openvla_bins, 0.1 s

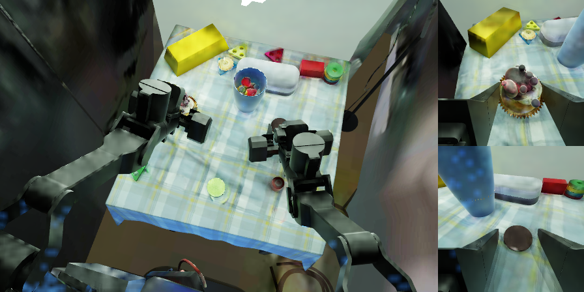R 153 -46 791, -8 -67 74, 100 -9 3, 54. L -88 -94 778, 30 -42 86, 92 37 -13, 51. Camera 753, 0 -34 -94

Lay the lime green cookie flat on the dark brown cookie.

122 139 119 120 128 123 166 131 121 111 128 129 129 117
